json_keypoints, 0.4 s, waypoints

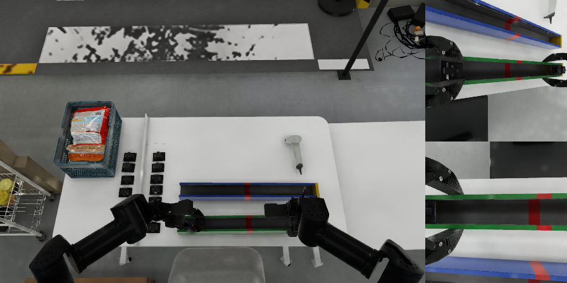R 350 -288 46, 0 0 -100, 100 -3 0, 62. L 360 58 79, -2 -62 -78, -100 3 0, 32. Camera 70 6 1362, 45 0 -90, -4 -100 -1
{"right": {"points": [350.5, -288.1, 166.1, 309.2, -286.5, 46.2, 391.5, -288.6, 46.1]}, "left": {"points": [362.0, 132.6, 173.2, 334.1, 58.8, 79.1, 386.0, 57.3, 79.3]}}

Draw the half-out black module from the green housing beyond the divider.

{"right": {"points": [350.5, -288.5, 166.1, 329.9, -287.2, 46.1, 370.8, -288.3, 46.1]}, "left": {"points": [364.0, 187.9, 172.4, 352.6, 114.1, 77.9, 372.6, 113.7, 77.9]}}
